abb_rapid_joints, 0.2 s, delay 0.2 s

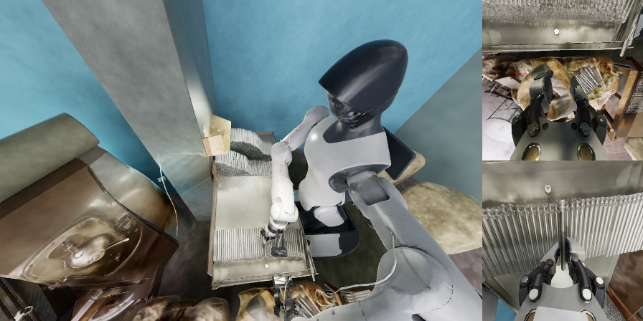R joints -19 -116 -5 -54 -40 0 67, 340 272 123, 27 26 -93, 96 -7 26, 9. L joints 126 36 -72 -80 66 -35 46, 314 503 189, 1 -38 -93, -100 -3 0, 29. Camera 476 444 1009, -4 -64 -77, -100 6 -1
T_ROB_R: MoveAbsJ [-18.8,-116.1,-5.4,-53.9,-39.6,-0.1,66.8], vmax, fine, tool0;
T_ROB_R: g_MoveTo 8.6;
T_ROB_L: MoveAbsJ [125.6,36.4,-72.2,-79.8,65.9,-34.5,46.3], vmax, fine, tool0;
T_ROB_L: g_MoveTo 29.4;

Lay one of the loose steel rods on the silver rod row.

T_ROB_R: MoveAbsJ [-19.7,-116.2,-6.1,-53.5,-39.9,0.2,66.1], vmax, fine, tool0;
T_ROB_R: g_MoveTo 0.0;
T_ROB_L: g_MoveTo 29.6;
